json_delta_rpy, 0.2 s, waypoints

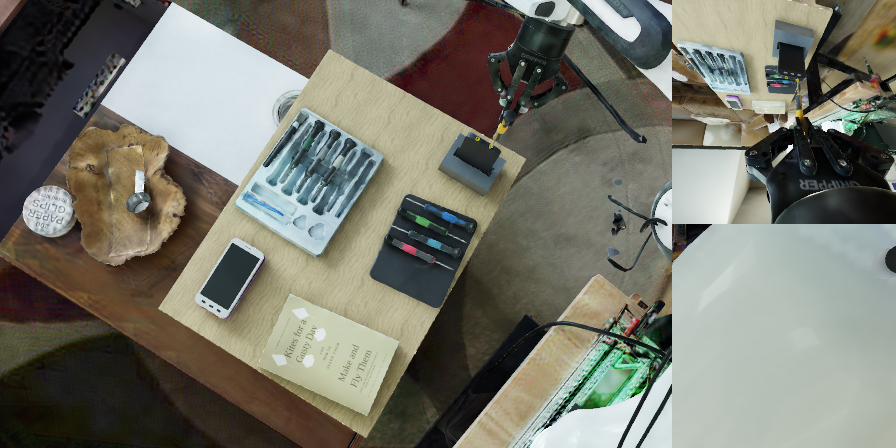R 438 -328 491, -24 67 -70, -94 -34 0, 11. Camera 331 192 1643, 16 -17 -97, -74 -68 0

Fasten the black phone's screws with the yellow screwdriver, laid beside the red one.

{"arm": {"position": {"x": 1.7, "y": -0.3, "z": -0.8}, "rotation": {"roll": 0.2, "pitch": 0.5, "yaw": -0.8}, "grip": 0.00}}
